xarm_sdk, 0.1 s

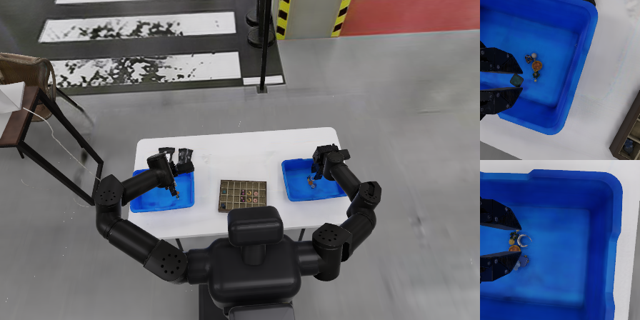R 510 -402 59, 0 0 -100, -99 -11 0, 33. L 440 337 113, 0 1 -100, -94 -33 -1, 21. Camera -160 44 1437, 50 -3 -87, -7 -100 0
right.set_servo_cartesian([509.8, -402.2, 58.7, -179.9, -0.2, -83.6])
right.set_gripper_position(270)
left.set_servo_cartesian([439.8, 337.0, 112.7, -179.6, 0.7, -70.4])
left.set_gripper_position(168)

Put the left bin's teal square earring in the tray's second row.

right.set_servo_cartesian([510.5, -408.2, 44.2, -179.9, -0.3, -83.6])
right.set_gripper_position(276)
left.set_servo_cartesian([437.6, 300.2, 116.6, -179.6, 0.2, -66.8])
left.set_gripper_position(81)
